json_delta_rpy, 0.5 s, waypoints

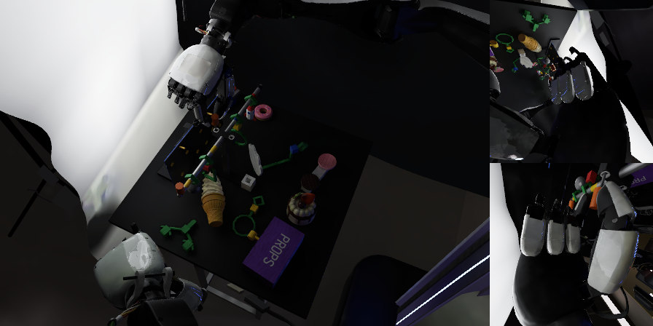R 533 -4 198, -57 31 -76, -37 -92 -10, 13, tips 36 90 68, 38 51 74, 22 74 7, 37 72 -7, 50 71 -23. L 458 317 198, -19 -54 -82, 95 -32 0, 94, tips 19 -131 79, 18 -11 83, 19 -76 9, 34 -74 0, 49 -77 -18. Camera 273 443 832, 21 -50 -84, -92 -40 0

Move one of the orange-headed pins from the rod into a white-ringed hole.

{"right": {"position": {"x": -2.2, "y": 3.0, "z": -8.1}, "rotation": {"roll": -0.3, "pitch": 0.1, "yaw": 0.3}, "grip": 0.00, "thumb": {"thumb_x": 0.0, "thumb_y": 0.2, "thumb_z": 0.1}, "index": {"index_x": 0.0, "index_y": -0.1, "index_z": 0.0}}, "left": {"position": {"x": -0.1, "y": 0.0, "z": 0.0}, "rotation": {"roll": 0.0, "pitch": -0.1, "yaw": 0.0}}}
